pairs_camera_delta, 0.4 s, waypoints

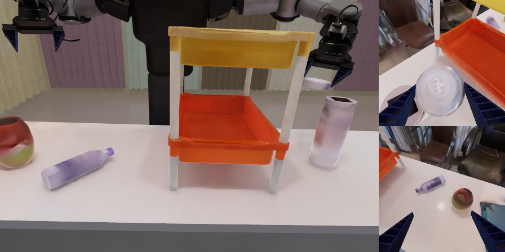R -486 -248 731, 32 86 -39, -90 15 -41, 103. L 393 -140 708, -57 75 -34, -77 -34 54, 82. Camera 412, 4 -92 -40

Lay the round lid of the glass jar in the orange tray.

L: position x=-139 y=+26 z=+86 rotation rx=-10.5 ry=+13.1 rz=+22.0 grip=-41
